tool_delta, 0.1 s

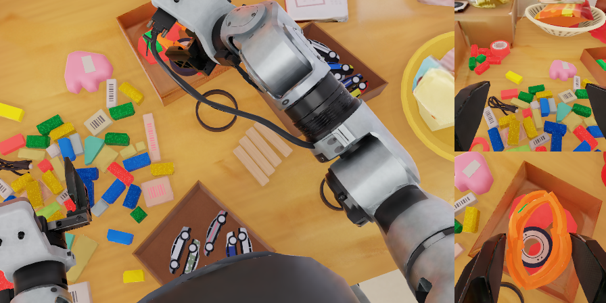R -52 653 298, -54 77 35, 55 1 83, 50. L -211 600 112, -26 28 92, 96 1 27, 82. Camera 730, 0 97 23, 100 0 0

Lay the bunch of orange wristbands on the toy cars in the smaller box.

R507500489500500500499 L500500500
